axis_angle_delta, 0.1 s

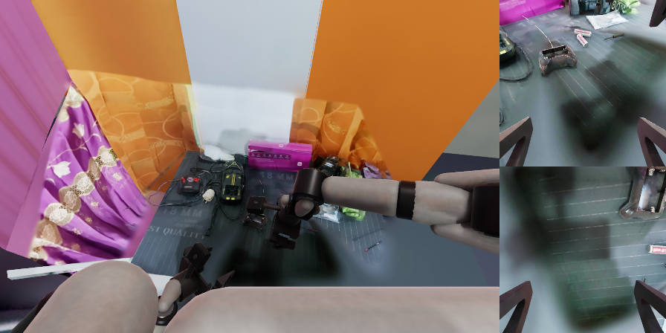R 410 -21 142, 5 18 -98, 97 -26 0, 89. L 337 144 112, 65 -65 -40, -71 -71 0, 89. Base. Camera 64 60 770, 69 0 -72, 0 -100 0

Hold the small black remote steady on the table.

left position: 0.0 0.0 0.0
base: 1.0 0.1 0.0
